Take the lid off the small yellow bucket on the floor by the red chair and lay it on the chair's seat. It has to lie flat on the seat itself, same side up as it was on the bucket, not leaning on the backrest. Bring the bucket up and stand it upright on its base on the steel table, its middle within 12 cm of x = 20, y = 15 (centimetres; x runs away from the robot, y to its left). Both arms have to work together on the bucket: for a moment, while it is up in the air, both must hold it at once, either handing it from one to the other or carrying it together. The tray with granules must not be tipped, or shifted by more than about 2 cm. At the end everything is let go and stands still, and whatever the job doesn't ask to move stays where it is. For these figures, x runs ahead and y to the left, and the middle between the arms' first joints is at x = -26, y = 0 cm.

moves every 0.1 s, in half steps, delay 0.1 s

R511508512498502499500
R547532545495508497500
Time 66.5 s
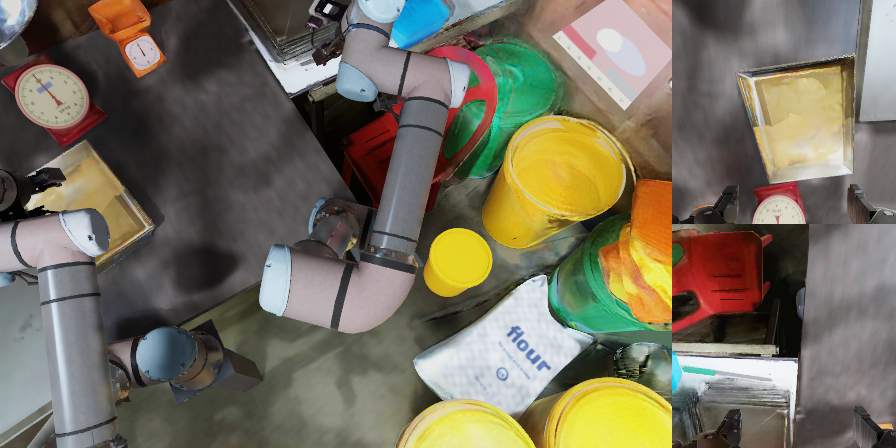C568 R499698441478586545414504450088 L342704354477588541413500450087

R602570592490518493500
R673622637484528492500
R657610618486524493500
R714654633479532491500
R668622595486524493500
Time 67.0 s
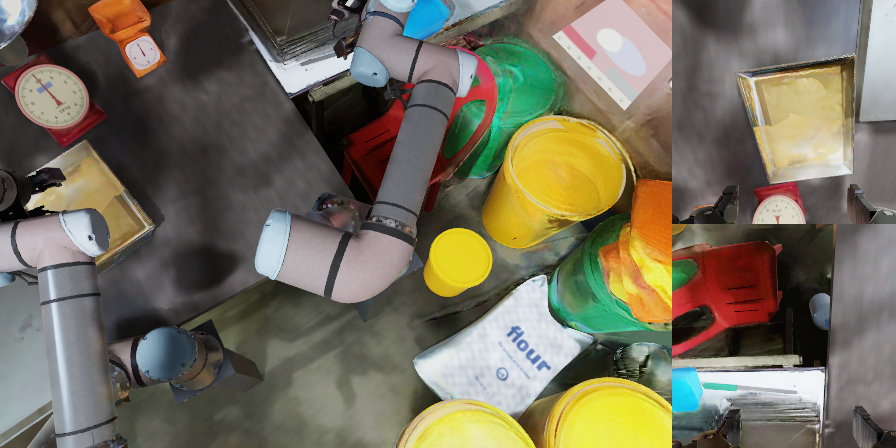C568 R515709455484589542410504458088 L342704354477588541413500450087

R733674602479534491500
R683640571483526493500
R752700565477536492500
R699660541482528495500
R762722518474536495500
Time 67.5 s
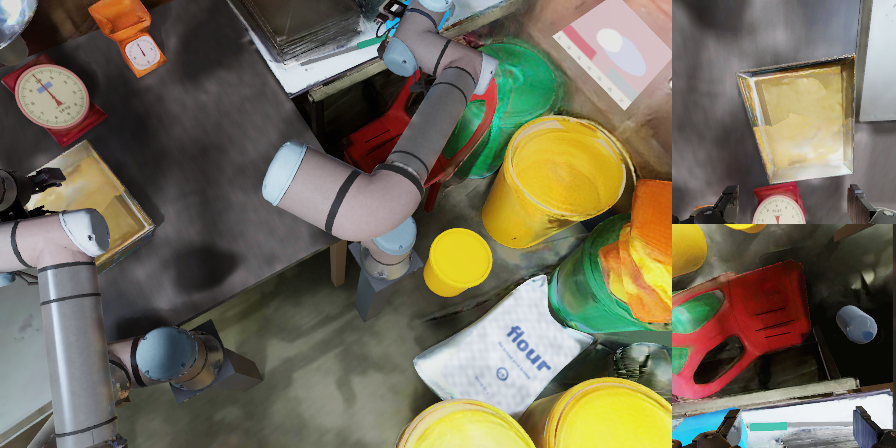C568 R546732469494593535404504472088 L342704354477588541413500450087

R701674504481528497500
R753734469473536497500
R692682467479528498500
R730738425474536499500
R671684434480528501500
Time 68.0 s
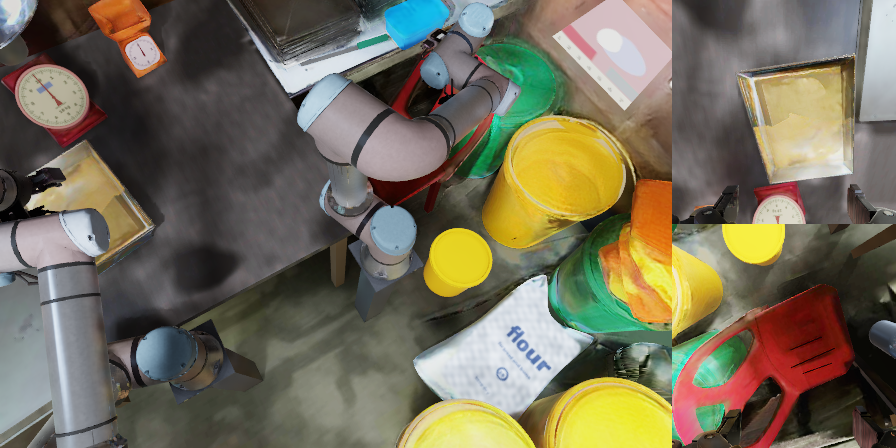C568 R581762469501597524401504488088 L342704354477588541413500450087

R696730390474534502500
R643674408479526503500
R654710369476530503500
R610658396482522502500
R611682365479526506500
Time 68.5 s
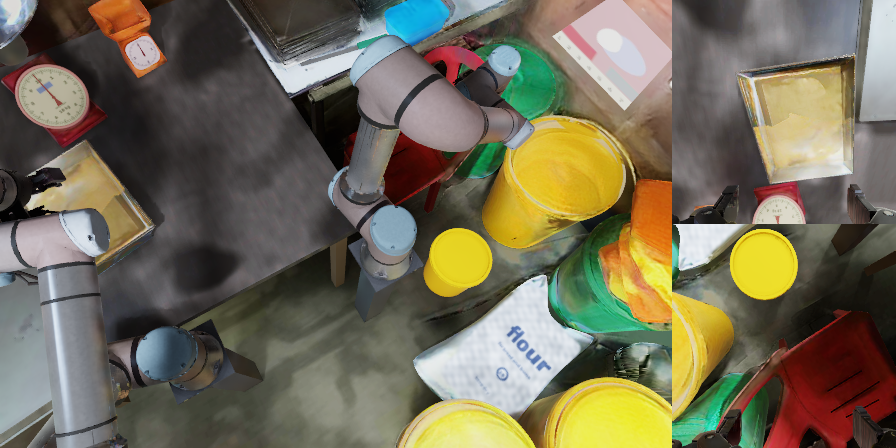C568 R607792455503599512400503503088 L342704354477588541413500450087

R600686350478528507500
R575648377484522506500
R560636381484520506500
R540604407488516504500
R524572435491510503500
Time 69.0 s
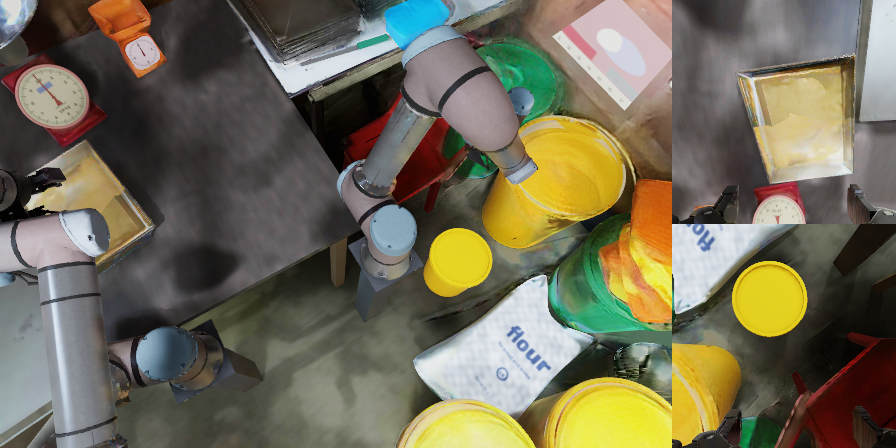C568 R621817436501600502401501515088 L342704354477588541413500450087

R513544458494506501500
R506524477
R503512488
R502506494
R501504498
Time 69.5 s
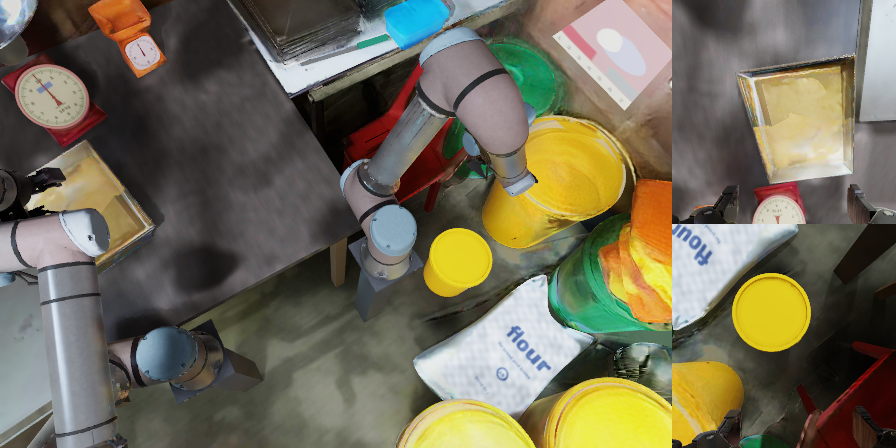C568 R623823430500600499402500519088 L342704354477588541413500450087

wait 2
R508508498
R530528494
R564558487
R600596475
R633640459
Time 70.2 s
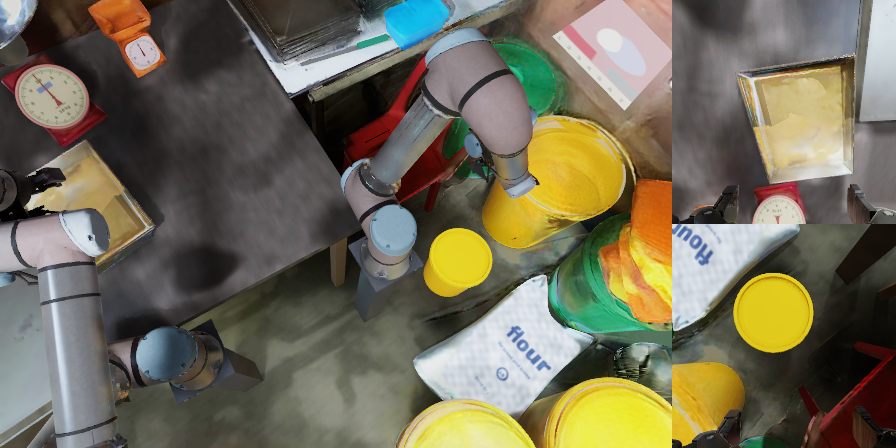C568 R626827429500600499402500519088 L342704354477588541413500450087

R657684441
R626656447
R629688429
R625720410
R597682423
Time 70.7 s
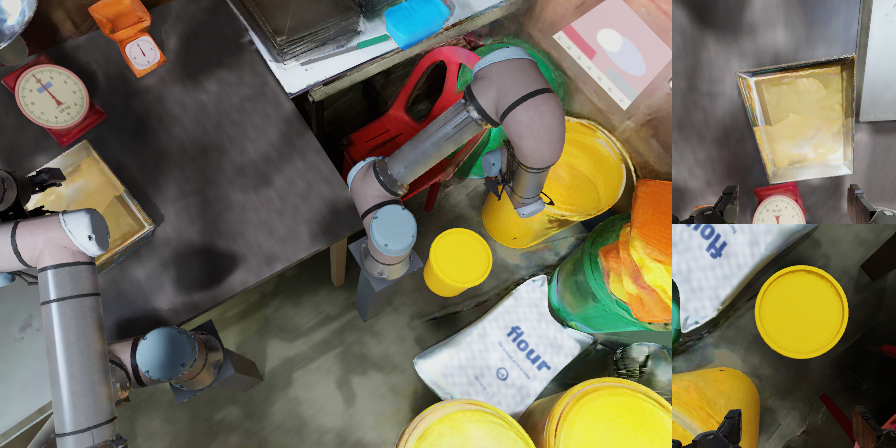C568 R646850422500600499402500519088 L342704354477588541413500450087

R591718402
R578744386
R556700405
R541724391
R521734385
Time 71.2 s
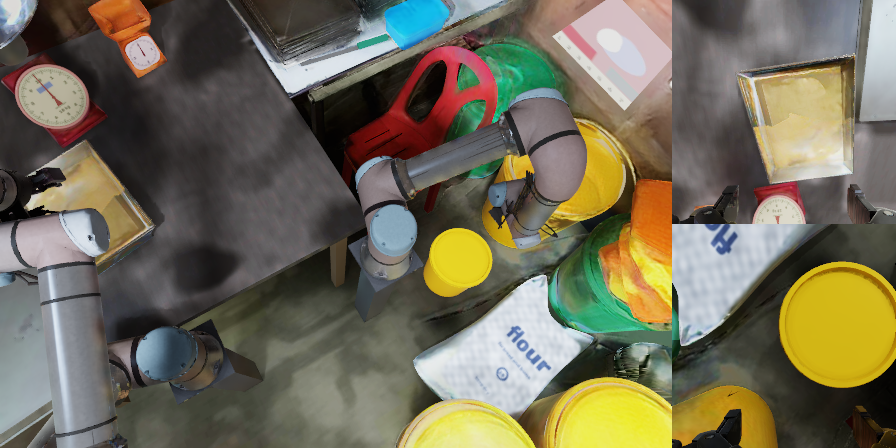C568 R660883407500600499402500519088 L342704354477588541413500450087

R510686408
R495692406
R482682411
R475668418
R477636434
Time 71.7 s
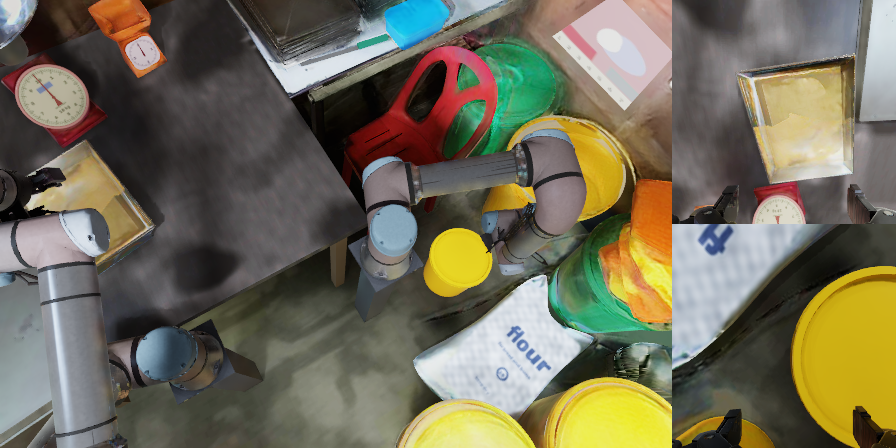C568 R661913393500600499402500519088 L342704354477588541413500450087

R482592455
R487554472
R493528486
R497514493
R499506497
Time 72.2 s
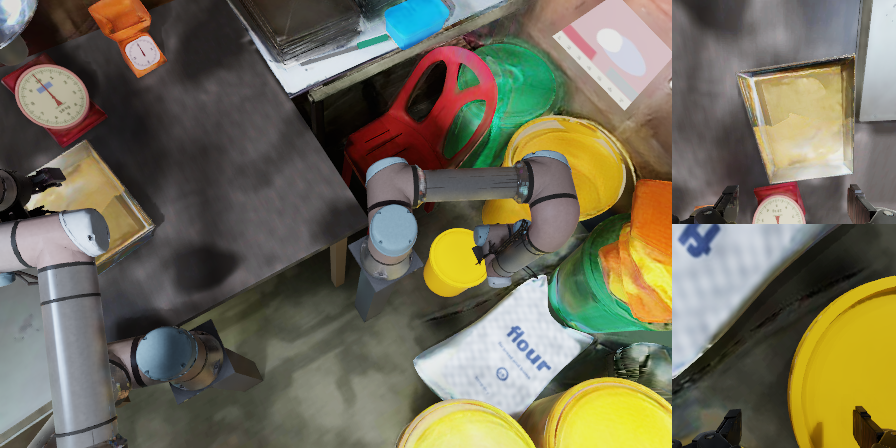C568 R658926386500600499402500519088 L342704354477588541413500450087

R501504498
hold
hold
R499508497500500500460
R499514497500500500460
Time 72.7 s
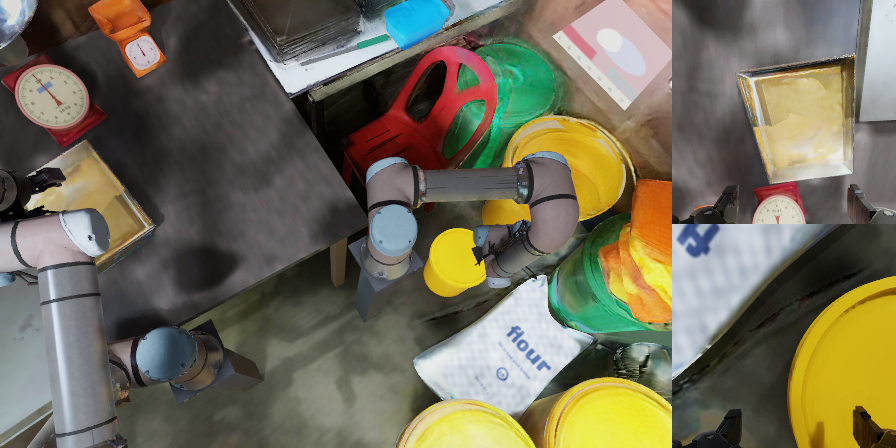C568 R658927386500600499402500519088 L342704354477588541413500450087

R499518497500500500460
R499520497
R499520497500500500463
R499518497500500500478
R499518497500500500493
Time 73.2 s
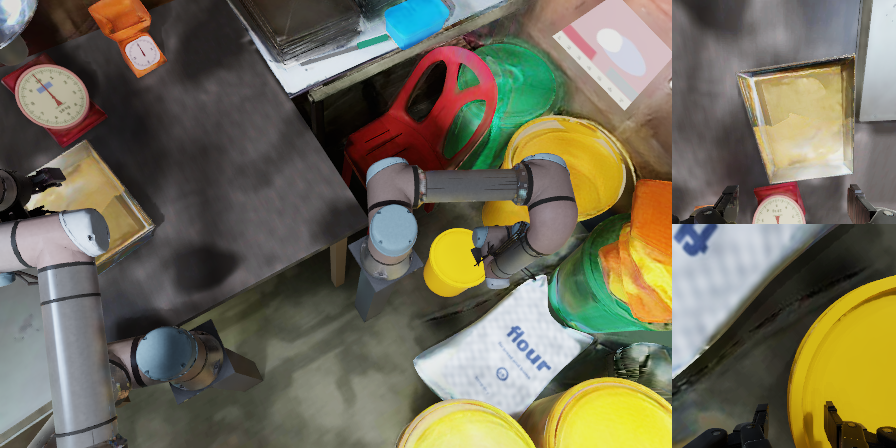C568 R658929385500600499402500519047 L342704354477588541413500450087

R499516497500500500492
R498514499
R498514499
R498512499
R498512499
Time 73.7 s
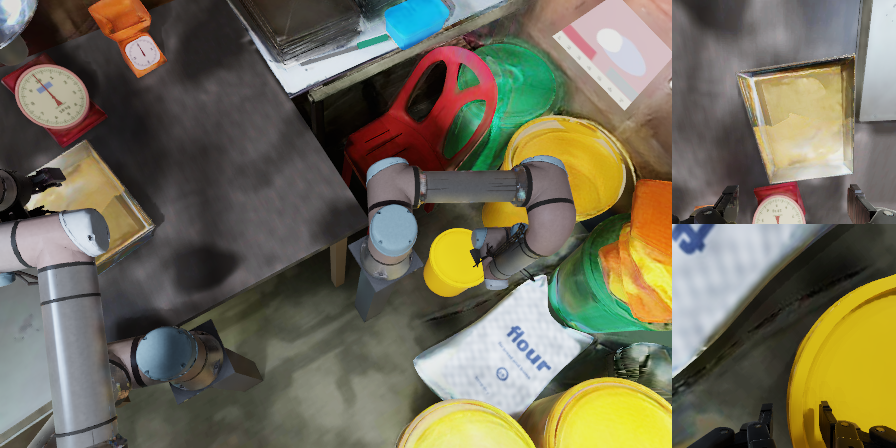C568 R658932385500600499402500519040 L342704354477588541413500450087

R499510497
R499510497
R499508497
R501508498
R500508500
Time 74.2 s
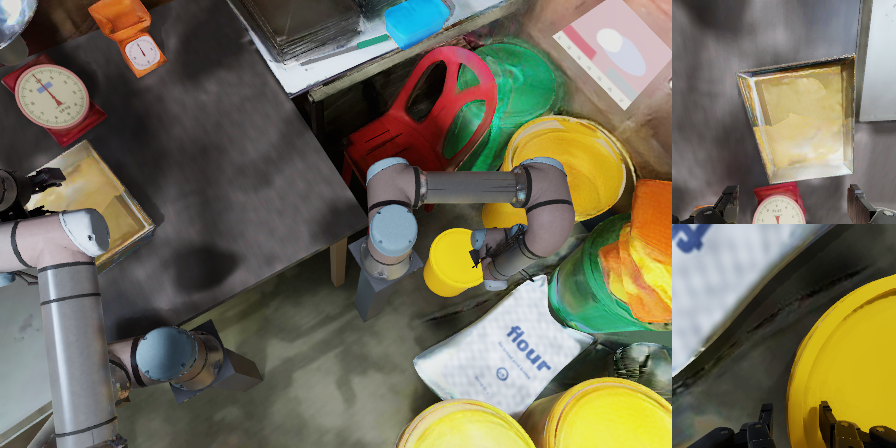C568 R658933385500600499402500519040 L342704354477588541413500450087

R500508500
R500508500
R500508500
R500508500
R500508500
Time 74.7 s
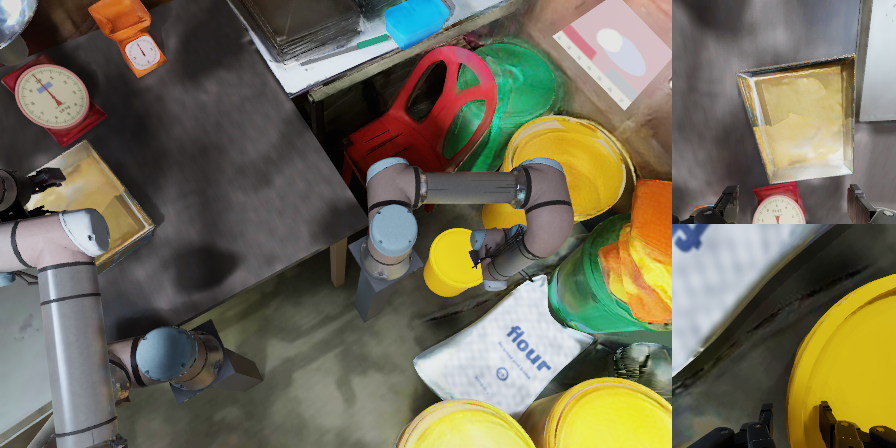C568 R658934385500600499402500519040 L342704354477588541413500450087

R500508500
R500506500
hold
hold
hold
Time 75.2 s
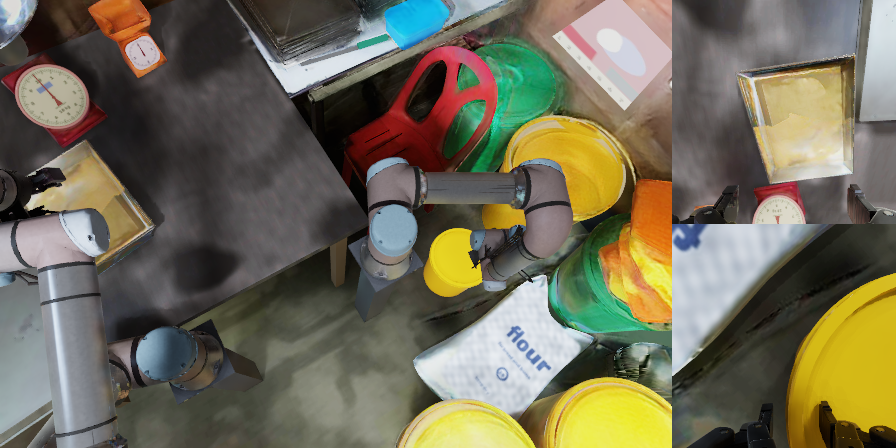C568 R658935385500600499402500519040 L342704354477588541413500450087

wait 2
R500500500500500500460
R500500500500500500460
R500500500500500500460
hold
R500500500500500500471
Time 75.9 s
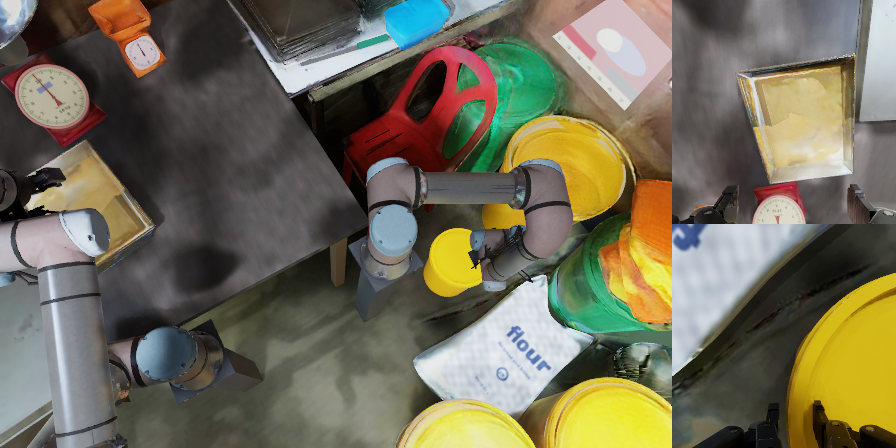C568 R658935385500600499402500519022 L342704354477588541413500450087

R500500500500500500486
R500492500500500500489
R500484500500500500489
R500456500500500500489
R500430500
R487402508
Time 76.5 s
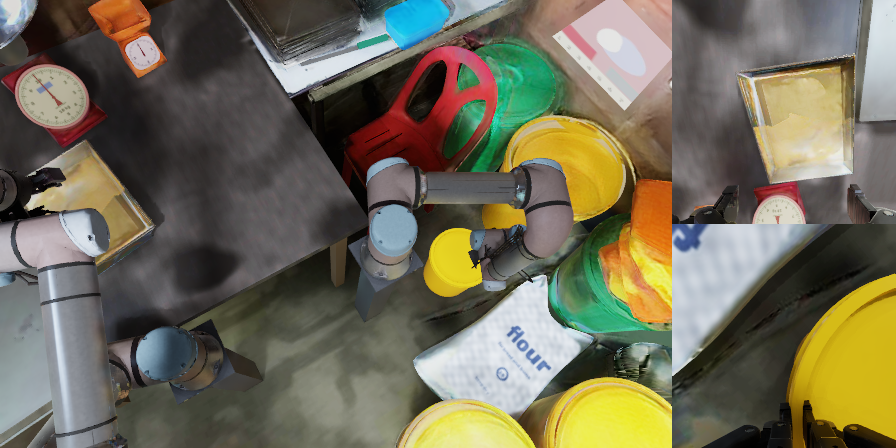C568 R657934385500600499402500519011 L342704354477588541413500450087

R472382520500502500490
R447370537500504500490
R425364551500506500490
R409362562500506500490
R400360568500508500490
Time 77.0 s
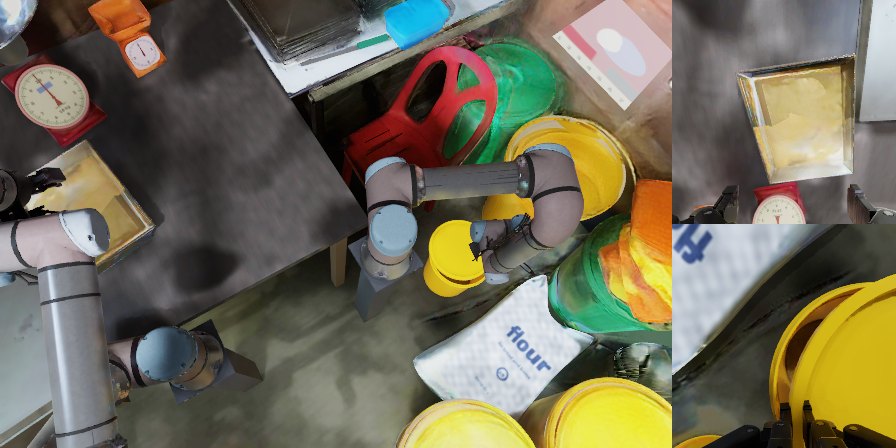C568 R652917388500600499402500520011 L342704354477588541413500450087

R421394553
R419392554500506500490
R416390554500506500490
R407380561500506500490
R401370566500506500490
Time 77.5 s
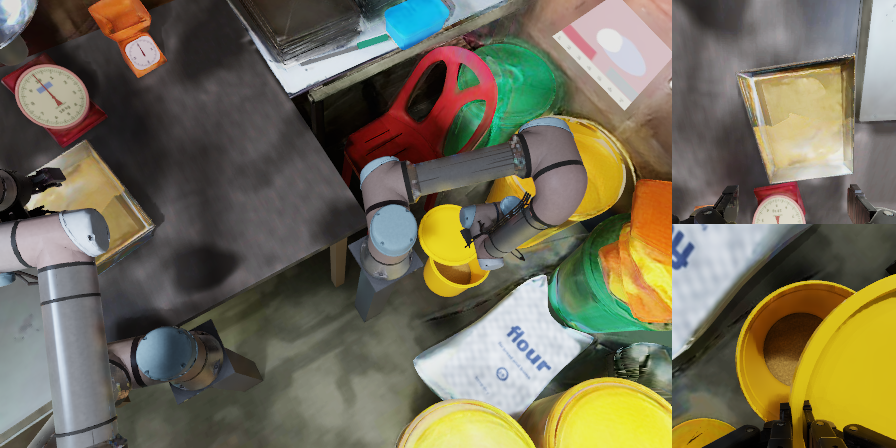C568 R639899397500600499403500523011 L342704354477588541413500450087

R396366570501508498490
R419396554
R416394554501506498490
R415392556500506500490
R406380562500506500490
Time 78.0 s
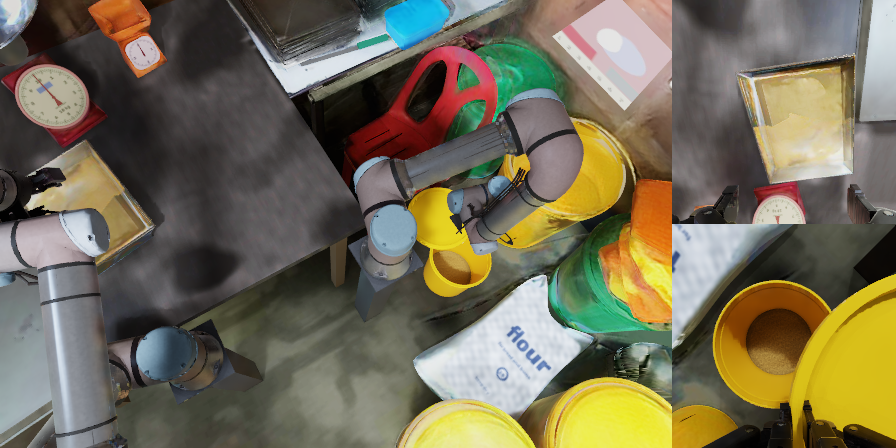C568 R625882406500600499404500527011 L342704354477588541413500450087

R425404548
R446432534
R468460519
R482480509
R489490505
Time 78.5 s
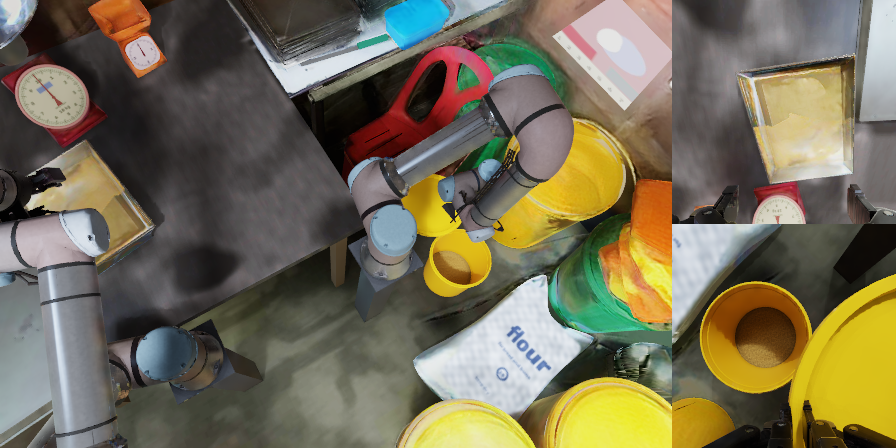C568 R615869413500600499404500529011 L342704354477588541413500450087

R494494501
R497496501
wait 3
R498502511
R496514538500504500490
R491530578500506500490
R481550626500510500490
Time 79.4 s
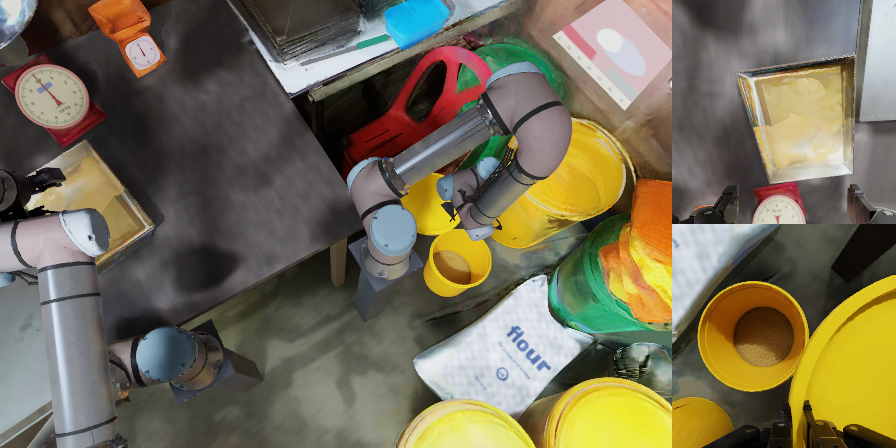C568 R614869415500600499404500529011 L342704354477588541413500450087

R463570672500512500490
R440584710500514500490
R412594734500516500490
R422574686500512500490
R402576687500514500490
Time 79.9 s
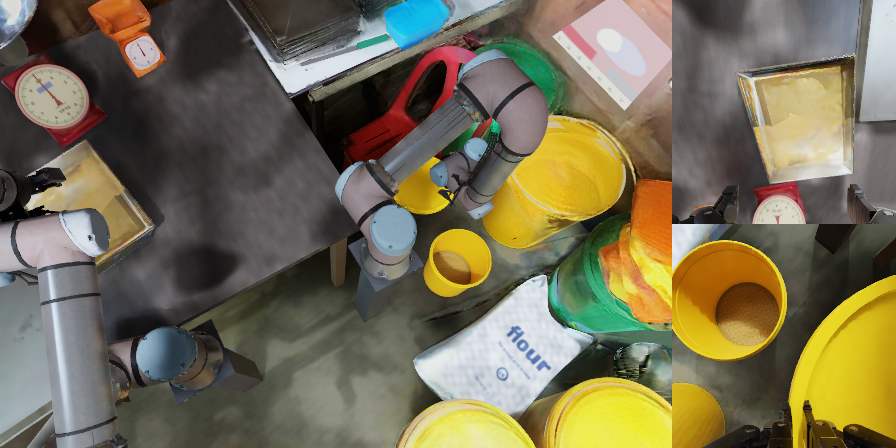C568 R609879440500600499406500535011 L342704354477588541413500450087

R387574682500514500490
R373574680500514500490
R373568663500512500490
R393554626500510500490
R424538582499506502490
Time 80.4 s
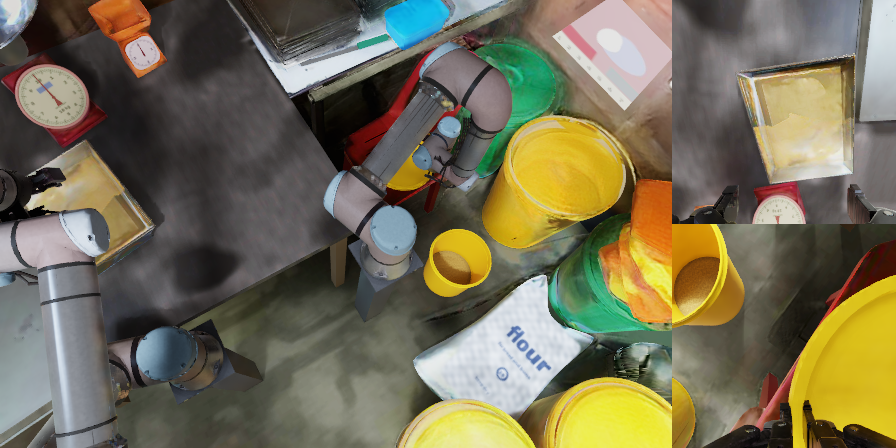C568 R593889467500600500409500542011 L342704354477588541413500450087

R453524546
R475514524
R488508511
R494506506
R496504502
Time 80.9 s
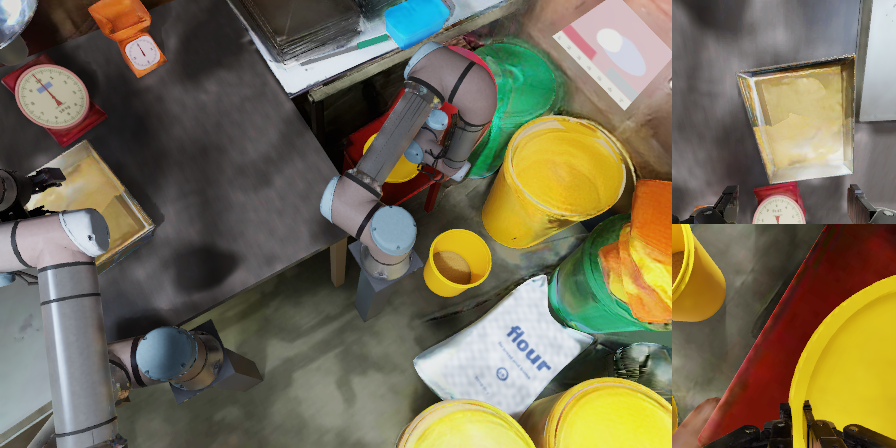C568 R585892475500600499410500544011 L342704354477588541413500450087

R497504501
R498504499
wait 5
R502512501
R502522501
R500530500
R500536500
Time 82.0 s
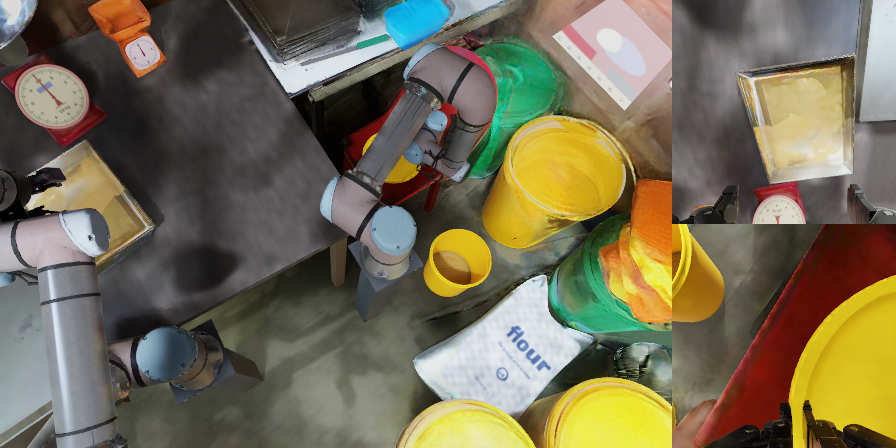C568 R585894475500600499410500544011 L342704354477588541413500450087

R500540500
R500540500
R500534500
R500526500
R500518500501500498534
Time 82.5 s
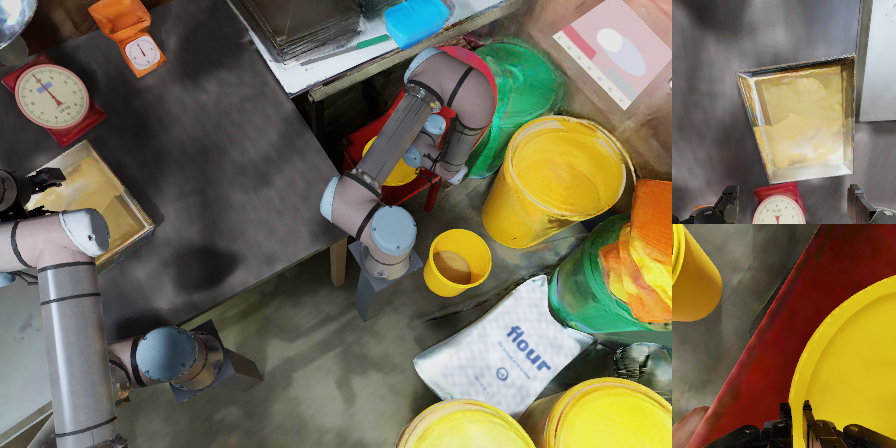C568 R585900475500600499410500544011 L342704354477588541413500450087

R500512500500500500535
R500506500500500500535
R500502500500500500534
R500480500500500500528
R500458500500500500512
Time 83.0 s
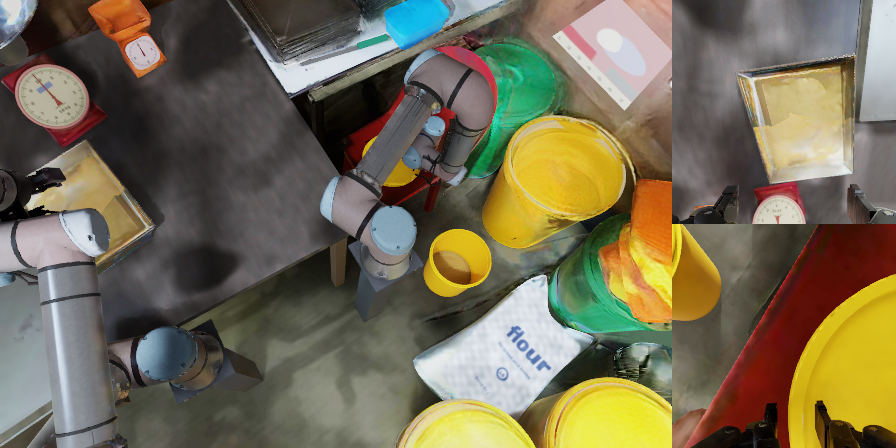C568 R585902475500600499410500544039 L342704354477588541413500450087

R501426474
R502400451
R501388419
R503380398
R503380384
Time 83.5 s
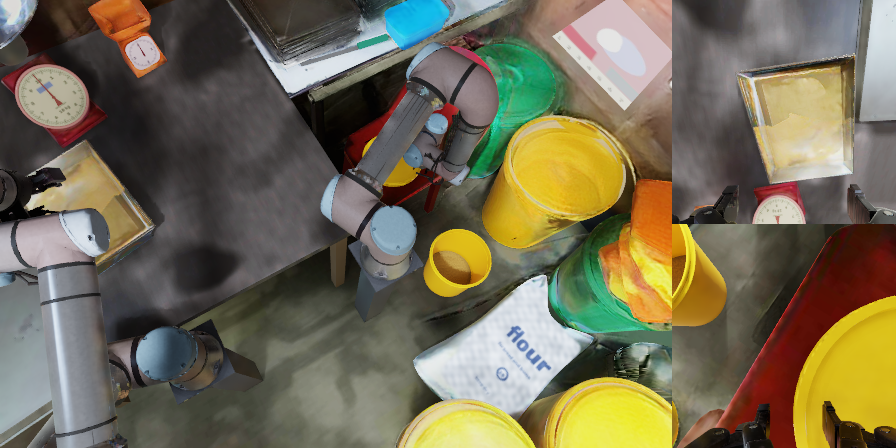C568 R585891470500600499410500544045 L342704354477588541413500450087

R503380377
R501408405
R501436433
R501462462
R501480481
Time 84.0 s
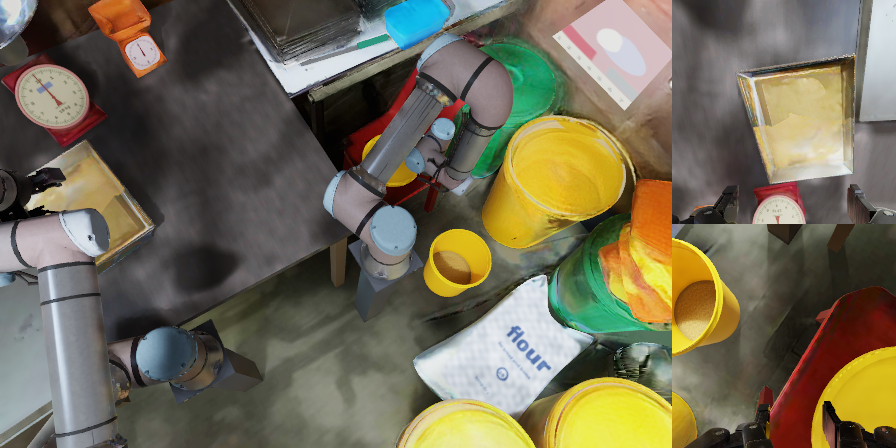C568 R585876455499600499410500544045 L342704354477588541413500450087

R501488491
R501494496
R501496498
hold
hold
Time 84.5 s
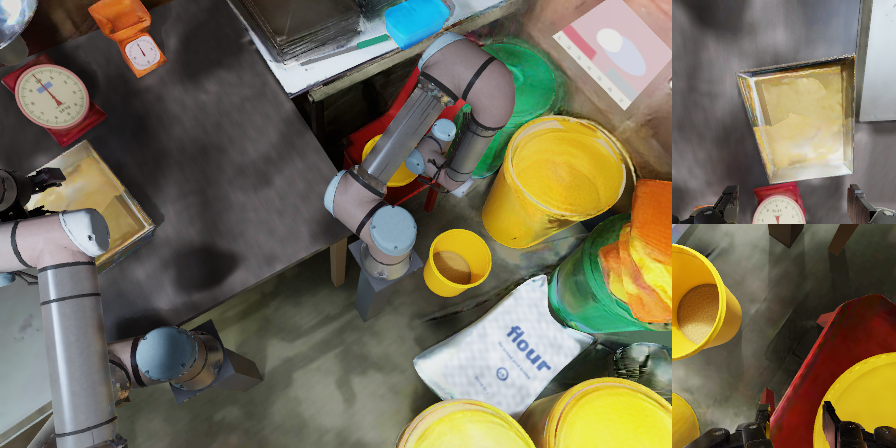C568 R585875453500600499410500544045 L342704354477588541413500450087

hold
R510504499
R536516493499498502500
R576538483498494503500
R621564465497490505500
R666590442497486508500
R702614413498484511500
R665594422499488509500
